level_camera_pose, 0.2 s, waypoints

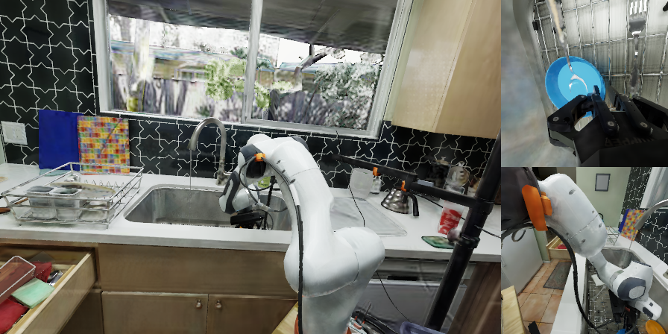R 77 693 1078, 31 95 -2, -95 31 6, 25. Camera 505, 3 28 96, 99 -10 0
R519673520531595498405531506025

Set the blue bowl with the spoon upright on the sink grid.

R517663519531595498405531506030
